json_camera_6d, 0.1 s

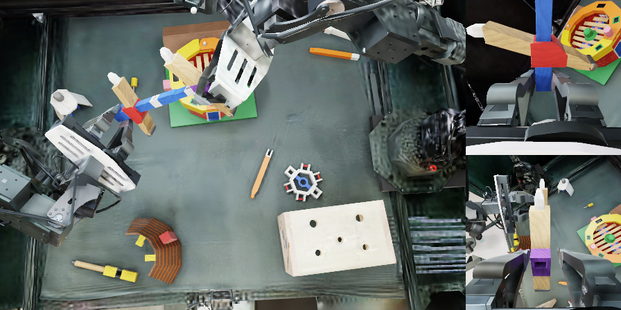R -39 -95 525, -62 27 74, 31 -78 55, 36. L -189 -68 637, 15 -73 66, 56 61 55, 17. Camera 901, 0 -23 -97
{"right": {"position": [-0.039, -0.095, 0.525], "rotation": [-0.724, -0.568, -0.392, 0.312, -0.777, 0.547], "gripper": 0.036}, "left": {"position": [-0.189, -0.068, 0.637], "rotation": [0.812, -0.288, -0.508, 0.564, 0.614, 0.552], "gripper": 0.017}}

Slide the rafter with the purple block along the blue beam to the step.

{"right": {"position": [-0.035, -0.094, 0.517], "rotation": [-0.736, -0.558, -0.383, 0.317, -0.784, 0.534], "gripper": 0.036}, "left": {"position": [-0.189, -0.068, 0.637], "rotation": [0.812, -0.288, -0.508, 0.564, 0.614, 0.552], "gripper": 0.000}}
